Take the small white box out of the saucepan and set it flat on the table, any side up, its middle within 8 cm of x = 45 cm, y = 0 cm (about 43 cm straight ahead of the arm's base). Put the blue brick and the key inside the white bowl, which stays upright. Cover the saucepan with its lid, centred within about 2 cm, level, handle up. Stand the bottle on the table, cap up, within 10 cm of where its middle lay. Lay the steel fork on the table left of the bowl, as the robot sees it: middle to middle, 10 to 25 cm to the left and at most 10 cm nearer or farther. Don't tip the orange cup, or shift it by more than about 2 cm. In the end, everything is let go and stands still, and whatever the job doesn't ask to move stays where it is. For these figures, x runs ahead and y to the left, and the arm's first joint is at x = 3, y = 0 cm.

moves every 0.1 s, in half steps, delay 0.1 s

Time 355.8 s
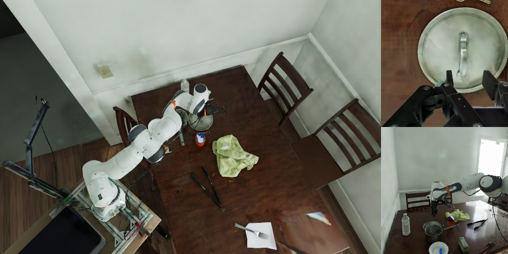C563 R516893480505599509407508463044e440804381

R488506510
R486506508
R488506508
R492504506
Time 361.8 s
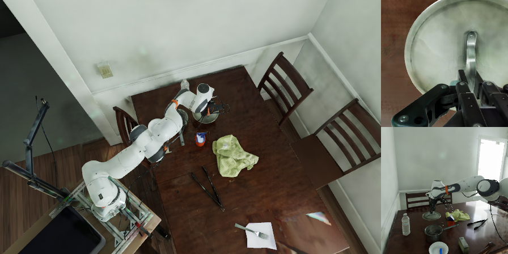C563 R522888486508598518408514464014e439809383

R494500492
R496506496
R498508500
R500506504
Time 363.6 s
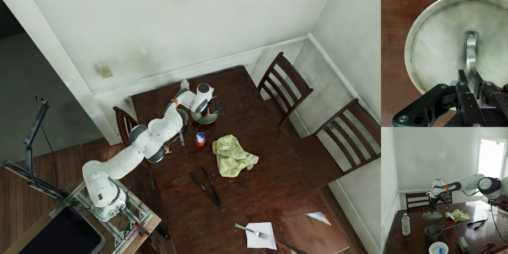C563 R521888485507598518408513464014e440806382

R462496495
R452492485498496500490
R417480470496492500490
R387468456494490500490
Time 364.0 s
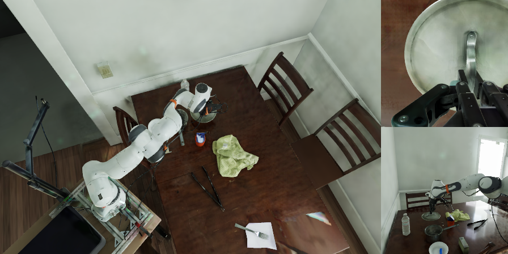C563 R517888488507598521409515462014e439802381

R359464443494486500490
R345464431492484500490
R336474419490484500490
R336484411490482498490
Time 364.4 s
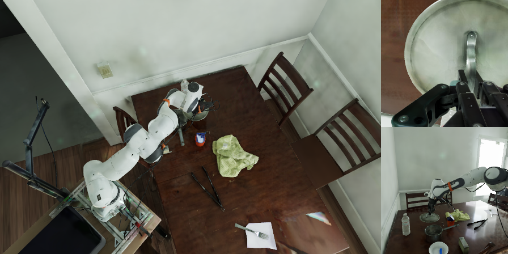C563 R499883488504597523413514454014e436788375

R342502411490486498490
R350516413492490498490
R383534420492494498490
R413544430494494498490
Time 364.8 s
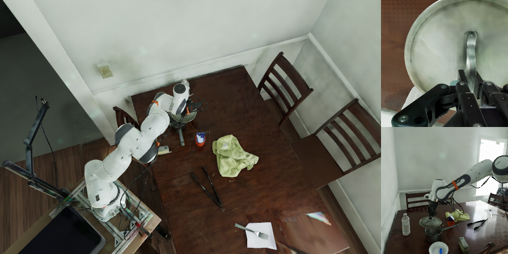C563 R478885483502598521417513447014e432776370

R449542441494498498490
R475536452496500496490
R493528460496502496490
R499526466496502494490
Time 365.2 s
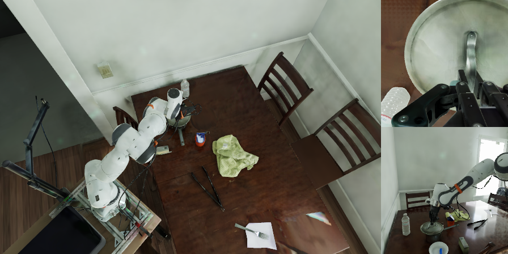C563 R472891479500598521417512445014e430774369

R499524470496502494490
R498526474496502494490
R498522478496502496490
R496518482
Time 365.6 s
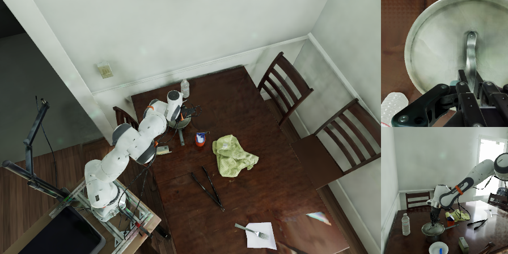C563 R472893477501598520417512445014e430774369

R498512484
R498510484
R498508484
R498508484496500494490
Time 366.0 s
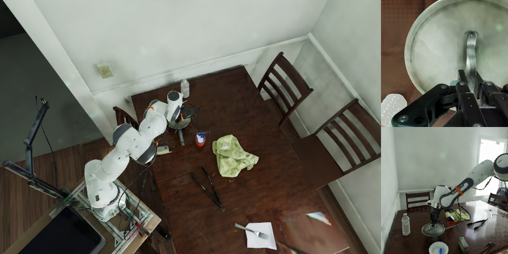C563 R472894477501598520417512445014e430775369

R498506486
R498502488
R498498490
R500496490
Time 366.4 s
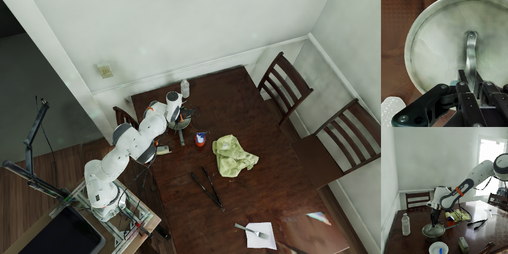C563 R472895476503598519417513445014e430774369

R500496490
R500496492
R500496496
R500496498
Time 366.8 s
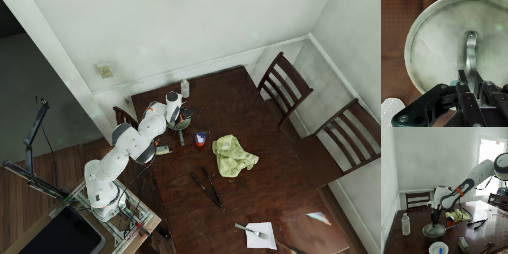C563 R472895475503598519417513445014e430774369

hold
hold
hold
hold
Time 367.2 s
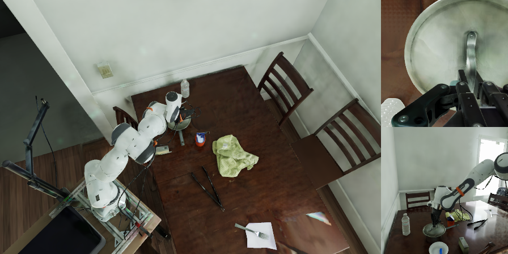C563 R472895475504598519418513445014e429773369

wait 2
R500500502500500502528
R500500502500500502528
R500500502500500502528
R498502502500500502520
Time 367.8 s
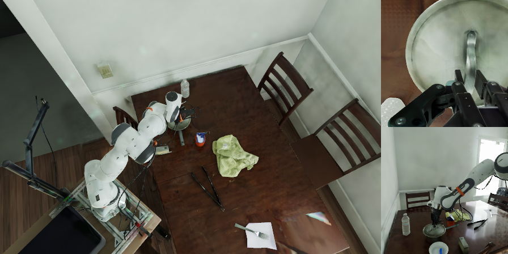C563 R472894475504598519418514445031e429773369

R498480496500500502511
R496456492
R526424490498482502500
R554400485494464502500
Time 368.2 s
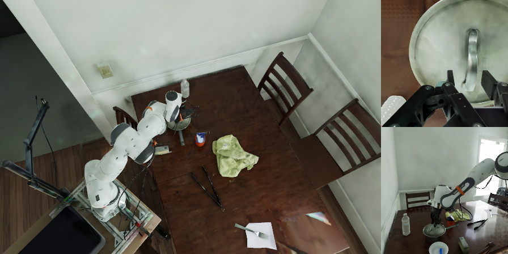C563 R472890475504598519418514444042e429772367

R596414478492440502500
R626438476490424502500
R646478473490414504500
R656510477492412508500
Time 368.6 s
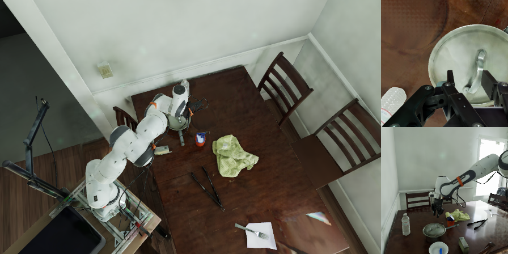C563 R488876469503599512441511420042e431773364

R660540481494410512500
R666556479494410512500
R650576479494414510500
R632588480494418508500
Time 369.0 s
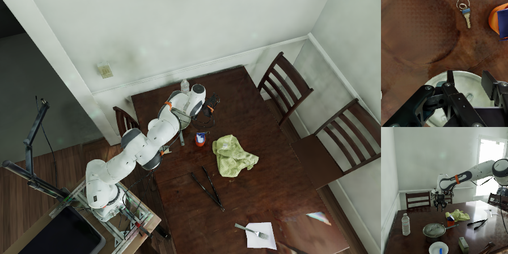C563 R511877462497600505483504402042e440786366

R602608480494424508500
R582620476494428506500
R558620479494442506500
R542614477496452504500
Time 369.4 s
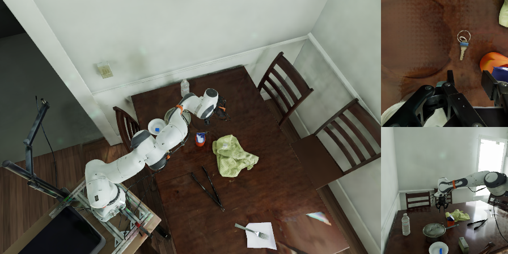C563 R523890458494600499519500402042e445803372

R528592485498470504500
R518572490498482504500
R516548494500490502500
R512532494
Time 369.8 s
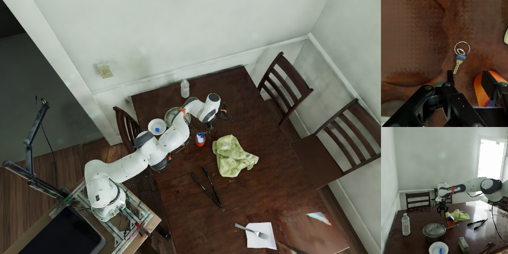C563 R525900457494600498531500405042e446811375

R510524492
R510522492
R510524492
R510524492
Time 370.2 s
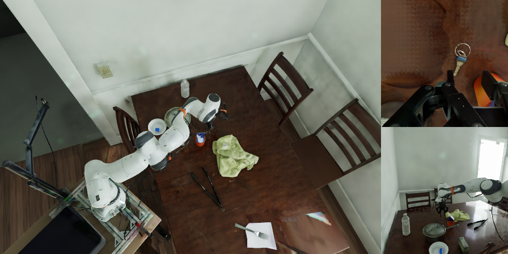C563 R526900457494600498532500405042e446813375

R508524492
R504520494
R502512498
hold
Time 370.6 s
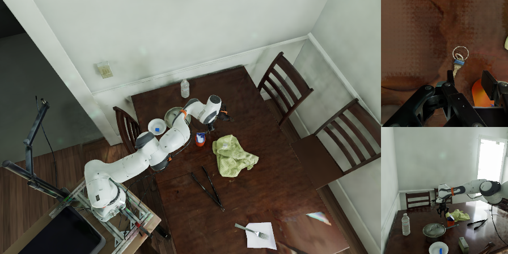C563 R527903456493600498533500405042e446815376

R500496502
R498492502
R498494500
R498498498
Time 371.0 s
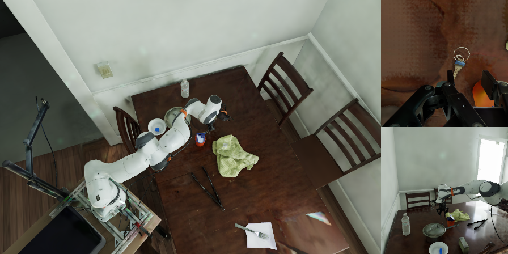C563 R527903456493600498533500405042e446816376

R498498496
R498498496
R498498496
R498498496
R498498496
R498498496
R498498496
R498498498
hold
R496498498
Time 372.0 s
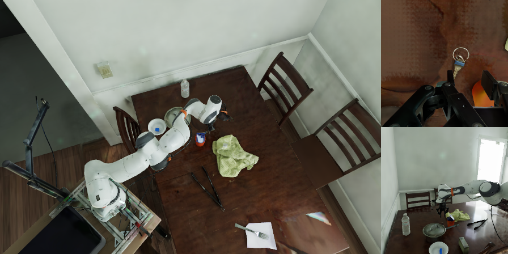C563 R527903456493600498532500405042e446816376

R496498498
hold
hold
hold
hold
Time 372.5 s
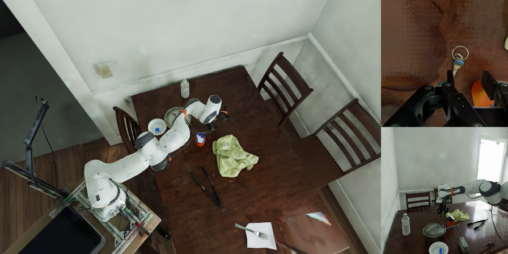C563 R526903456493600497533500406042e446815376

hold
hold
hold
R494528506500494500500
R488554508500486500500
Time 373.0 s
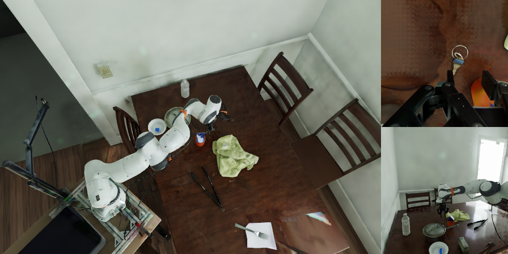C563 R526903456493600497533499406042e446815376

R484578506502484500500
R488594506502486498500
R494592502502490498500
R500584500504494498500
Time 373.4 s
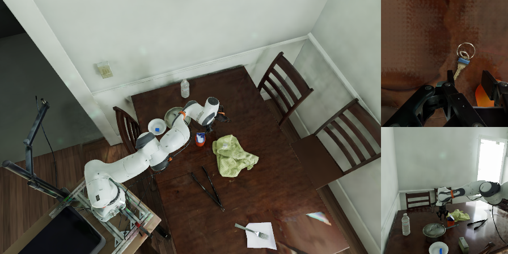C563 R522913455492600495538499408042e446816375

R504562502504494498500
R508546504504496498500
R510532506504496496500
R510526510504496496500
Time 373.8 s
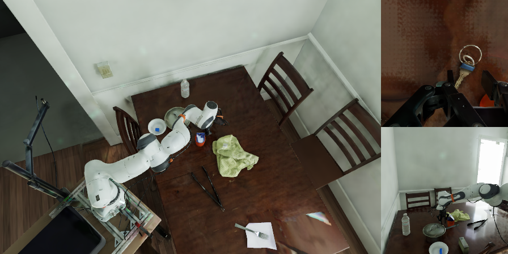C563 R521920454492600495539499408042e447819375

R510520510504496496500
R510518510
R512516508e502526500
R512516508e502526500
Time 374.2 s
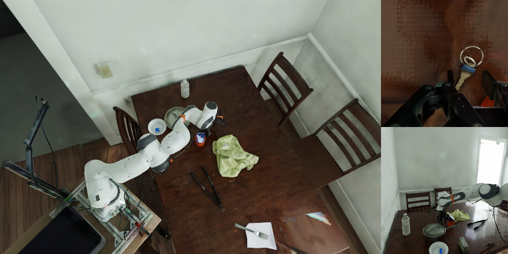C563 R522921454493600495539498408042e447819375

R508516510
R504516510
R504514510
R506510510
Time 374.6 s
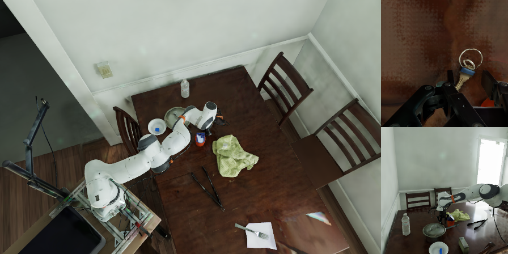C563 R522922455493600496541499409042e447821374

R508504508
R508500506
R506500504
hold
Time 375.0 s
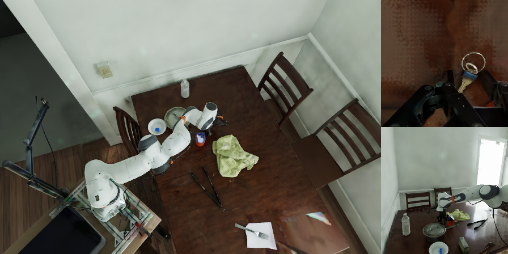C563 R523923455493600497540500408042e448822374

hold
hold
hold
hold
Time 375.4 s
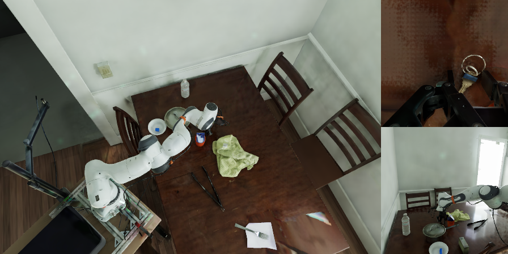C563 R523923456493600498540500408042e447823375

hold
R500500494
R500500494
R500500494
R500498494498500500460
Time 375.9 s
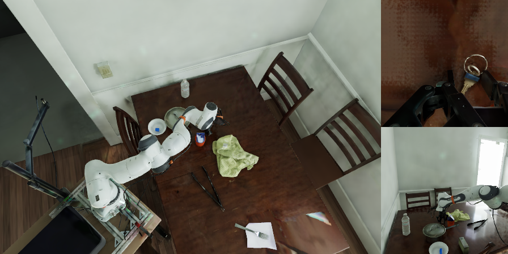C563 R523923456493600497540500408042e447823375

R500498494498500500460
R498498494498500500460
R496500494498500502470
R496502494498500502479
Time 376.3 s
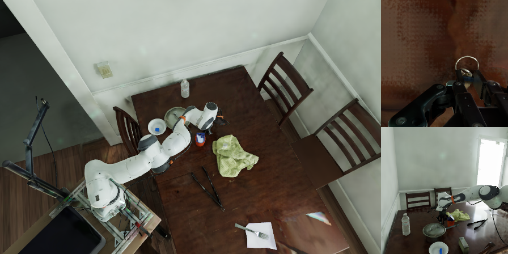C563 R523922456494600497540500408018e447823375

R496502496498500502482
R496478498498500502482
R498456502498500500482
R498422508
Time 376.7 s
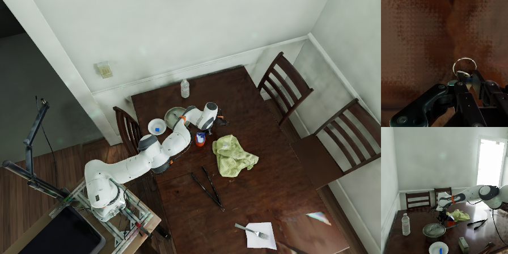C563 R523922455493600496540499408017e447821375

R496390516
R486382520
R472390525
R466418523
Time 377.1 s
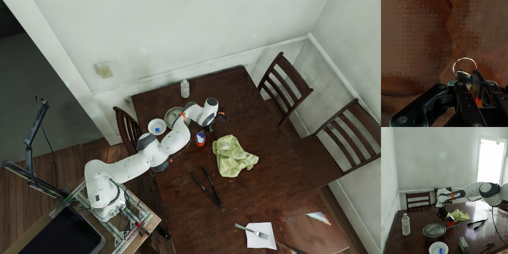C563 R524908457495600496541498409017e447817375

R462446517
R468470509e506470482
R474484504e508478480
R482488500
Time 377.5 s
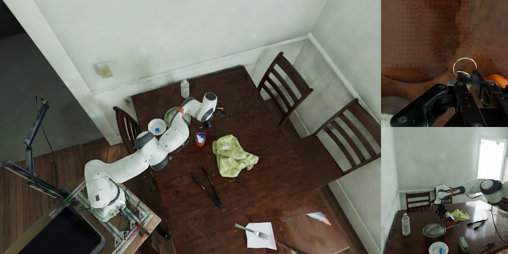C563 R521903460494600495542498409017e446813375

R488490498
R490492500
R490490500
R492490502
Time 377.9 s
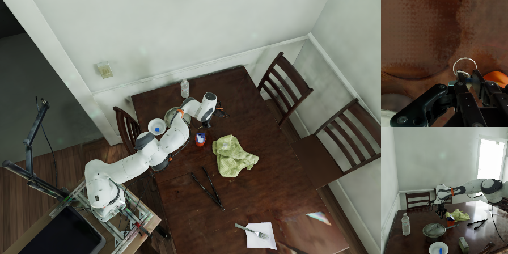C563 R520903460493600496541499409017e446812374

R496492500
R498492500
R500494500
R502496500
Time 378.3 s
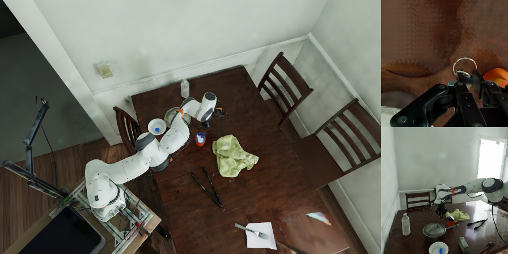C563 R519902459493600496540499408017e447811373

hold
R504502502
R504504502
R504504502
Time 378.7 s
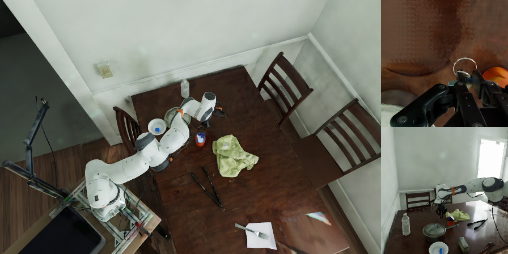C563 R519901459493600496540499408017e447810373

R504504502
R504502500
R504502500
R502502500
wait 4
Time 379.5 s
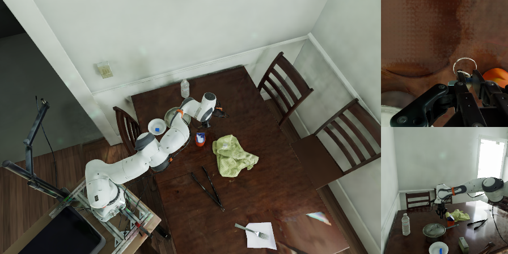C563 R519901459494600496540499408017e447809372

R486478506500502500490
R472454511500506500490
R442418517500512502490
R414388522500516502490
R380384516500520504490
R356394505500522504490
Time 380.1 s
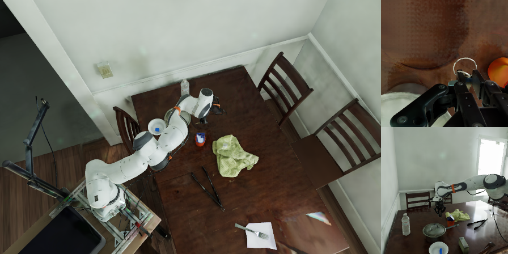C563 R511890465494600498533500406017e445801370

R338426491498522502490
R328458481498520502490
R322482475496520502490
R321494473496520502490e443390457
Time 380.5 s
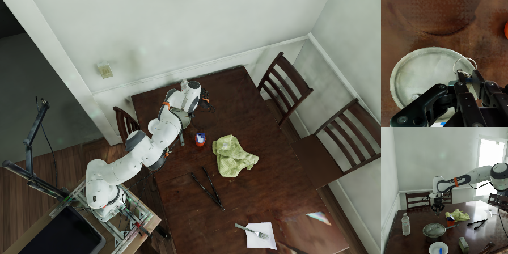C563 R488881468493600499523501403017e441785365

R324496475498520500490e435396465
R328492477498522498490
R330486477498522498490
R332482479498522498490
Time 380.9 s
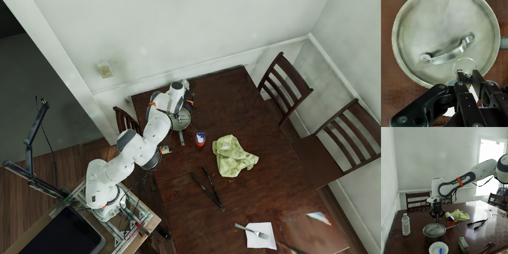C563 R462883467491600499512500401017e434774362

R338496483500522496490
R344510487500524496490
R378554490500524496490
R412590496502524498490
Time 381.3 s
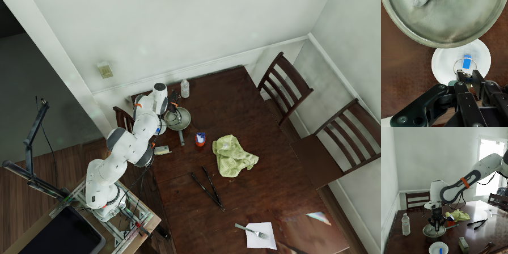C563 R439887465491600499500499400017e428768362

R458616503502522498490
R492628510502520498490e523552554
R506614520504514500490e529560553
R509600528504508500490
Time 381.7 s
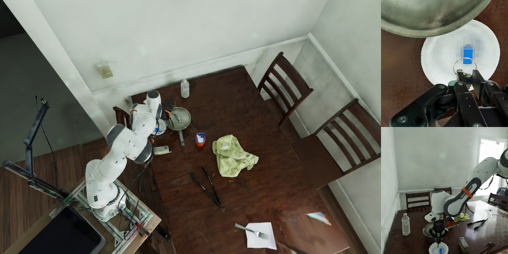C563 R434905462493600499489498401017e427771367

R505574534
R503554538
R501540540
R501532538
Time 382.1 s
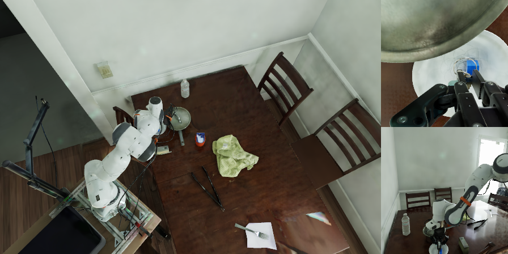C563 R435916462493600499486498401017e430776372

R501520536
R499518530
R499518528
R499518528
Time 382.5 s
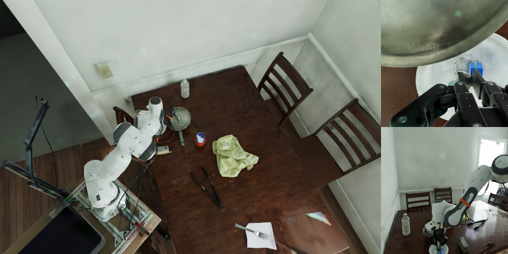C563 R436916463494600499486498401017e430777373

R497518528
R497518528
R497516528
R497516528
R497504530
R497492534
R497494532
R497496532
R495502530
R495510530
R495514530
R495516530
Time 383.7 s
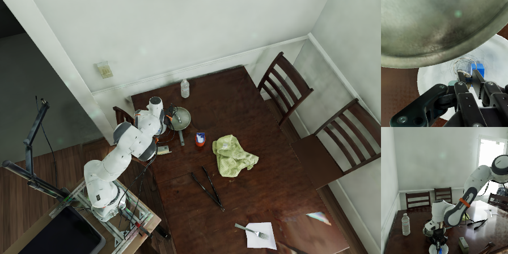C563 R436916464494600499486498401017e430777373

R495514530
R495514528
R495514528502498502514
R495514528502498502510
R495514528502498502510
